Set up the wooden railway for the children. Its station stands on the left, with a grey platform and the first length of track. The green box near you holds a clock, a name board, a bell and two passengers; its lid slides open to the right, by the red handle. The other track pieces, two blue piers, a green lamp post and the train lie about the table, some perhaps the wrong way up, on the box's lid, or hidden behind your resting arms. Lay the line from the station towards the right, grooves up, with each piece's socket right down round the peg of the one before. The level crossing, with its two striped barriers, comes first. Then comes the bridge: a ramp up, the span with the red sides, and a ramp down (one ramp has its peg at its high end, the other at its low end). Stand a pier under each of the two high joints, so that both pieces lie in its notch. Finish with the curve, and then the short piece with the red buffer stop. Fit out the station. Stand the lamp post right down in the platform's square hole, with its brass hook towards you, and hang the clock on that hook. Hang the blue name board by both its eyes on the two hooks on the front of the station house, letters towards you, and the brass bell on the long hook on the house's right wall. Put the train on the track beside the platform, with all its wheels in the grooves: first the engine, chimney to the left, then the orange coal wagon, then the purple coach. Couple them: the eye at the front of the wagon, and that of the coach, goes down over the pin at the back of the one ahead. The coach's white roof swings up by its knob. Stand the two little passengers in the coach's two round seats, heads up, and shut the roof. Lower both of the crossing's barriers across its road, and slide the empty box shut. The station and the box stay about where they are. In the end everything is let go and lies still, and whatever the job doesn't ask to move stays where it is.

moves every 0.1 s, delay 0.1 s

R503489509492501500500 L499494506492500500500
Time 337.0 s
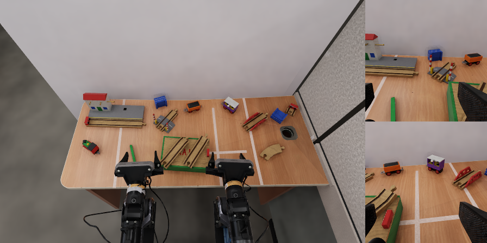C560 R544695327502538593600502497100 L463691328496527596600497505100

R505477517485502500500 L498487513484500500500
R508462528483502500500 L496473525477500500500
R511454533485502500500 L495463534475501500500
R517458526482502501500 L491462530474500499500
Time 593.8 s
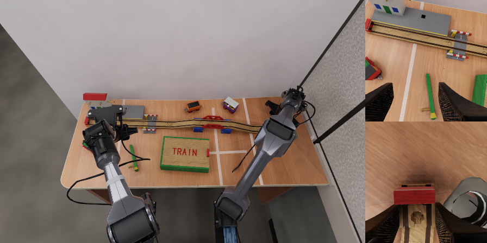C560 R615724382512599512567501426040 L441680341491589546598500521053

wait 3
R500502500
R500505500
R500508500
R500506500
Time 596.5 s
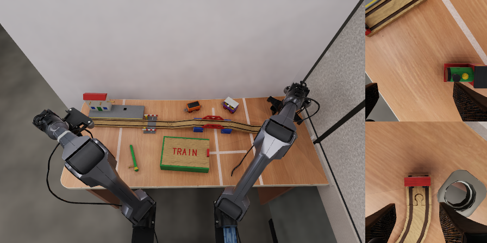C560 R613714380512599512567501425051 L400706345508598516585502447089

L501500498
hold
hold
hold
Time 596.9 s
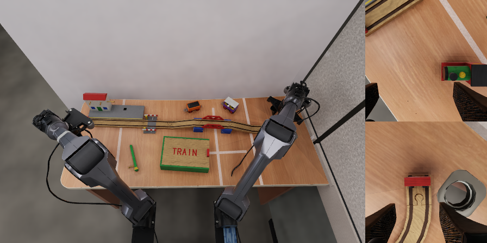C560 R613714380512599512567501425051 L400706344509598515585500447089

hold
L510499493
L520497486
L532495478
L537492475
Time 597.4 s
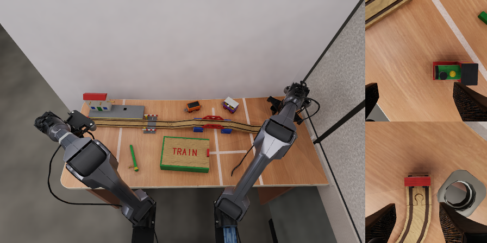C560 R613714380512599512567501425051 L404706341511598513584498447089

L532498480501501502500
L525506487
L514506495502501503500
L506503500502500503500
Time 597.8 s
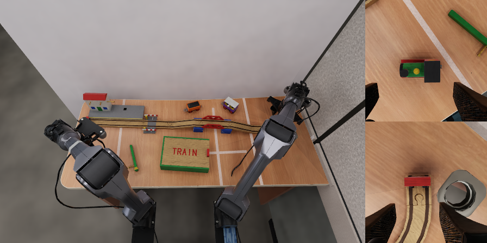C560 R613714380512599512567501425051 L415706333512599512584497446089

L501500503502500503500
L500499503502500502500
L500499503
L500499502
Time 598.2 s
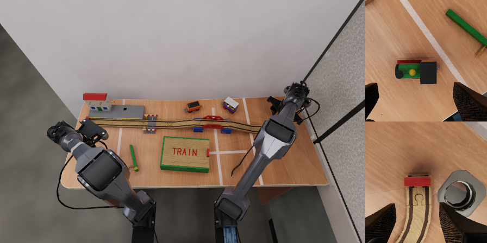C560 R613714380512599512567501425051 L416706333511599513584498446089

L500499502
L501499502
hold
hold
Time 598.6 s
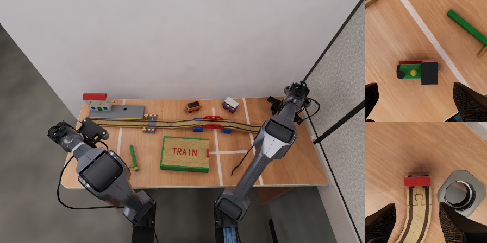C560 R613714380512599512567501425051 L416706333510599514584499446089

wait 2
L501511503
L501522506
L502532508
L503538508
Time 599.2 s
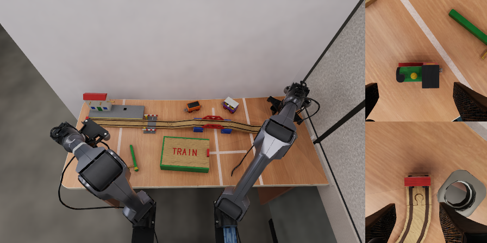C560 R613714380512599512567501425051 L416709334509599515584501446089

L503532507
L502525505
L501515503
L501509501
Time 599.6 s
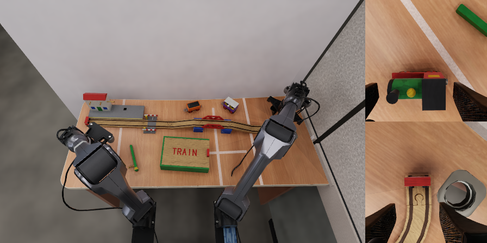C560 R613714380512599512567501425051 L417718336508599515584501446089

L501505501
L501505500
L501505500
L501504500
